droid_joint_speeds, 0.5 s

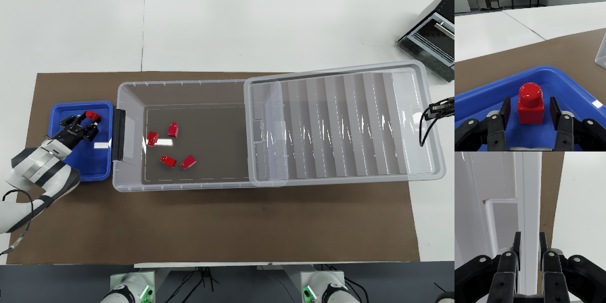R joints -15 19 -3 -78 -6 101 -18, 640 -630 259, 0 -12 -99, 4 -99 12, 21. L joints 39 33 -25 -109 -103 145 143, 722 562 27, 82 -39 -42, -43 -90 0, 56. Camera 427 10 879, 17 -1 -99, -1 -100 1

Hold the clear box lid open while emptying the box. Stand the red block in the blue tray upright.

[0.00, 0.00, 0.00, 0.00, 0.00, 0.00, 0.00, 1.00, -0.05, -0.21, 0.01, -0.05, 0.24, 0.09, -0.38, 0.36]
